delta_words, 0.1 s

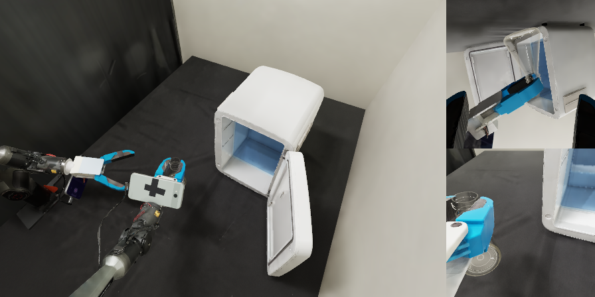R -172 696 426, 21 29 93, 96 10 -24, 32. L -327 705 402, 98 20 -3, 6 -16 98, 112. Camera 874, 0 82 58, 100 0 0

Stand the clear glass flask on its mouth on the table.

R left 13 up 16 near 22 tipaway 2 cw 1 tipleft 8 close 32 L right 5 down 4 near 2 tipnear 2 cw 1 close 1
